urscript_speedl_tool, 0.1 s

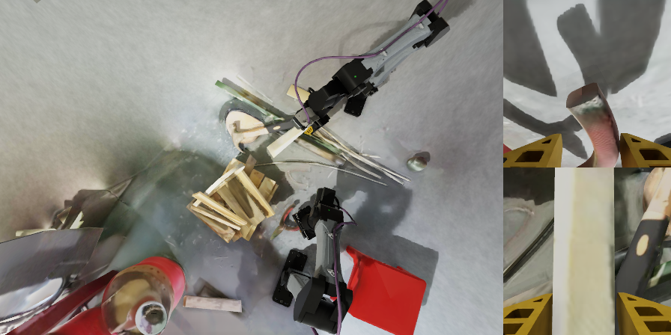R 184 869 292, -42 84 -33, -63 -1 78, 38. L 182 970 -60, -20 97 -14, 45 -4 -89, 35. Camera 1007, 0 99 16, 100 0 0

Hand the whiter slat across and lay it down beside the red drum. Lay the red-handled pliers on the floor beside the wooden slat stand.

speedl(in_tool([0.027, -0.098, 0.014, 0.26, 0.01, -0.35]), a=5) # right
rq_move(255) # right
speedl(in_tool([-0.048, -0.040, 0.049, -0.01, -0.03, -0.15]), a=5) # left
rq_move(255) # left
